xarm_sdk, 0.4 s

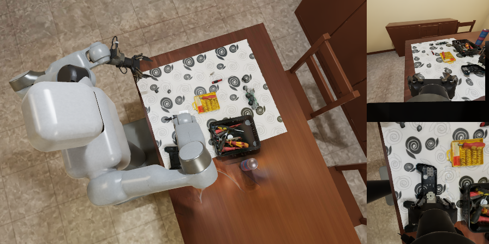R 347 -51 56, 0 0 -100, 99 -14 0, 31. L 291 326 163, 77 -23 -60, -28 -96 2, 89. Camera 258 -273 1454, 7 21 -98, 95 -33 0
right.set_servo_cartesian([347.3, -50.6, 56.4, -179.8, -0.2, 81.7])
right.set_gripper_position(291)
left.set_servo_cartesian([291.2, 326.0, 163.3, 178.5, -53.1, -14.8])
left.set_gripper_position(850)

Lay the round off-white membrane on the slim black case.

right.set_servo_cartesian([364.2, -152.1, 64.9, -180.0, -0.3, 81.2])
right.set_gripper_position(238)
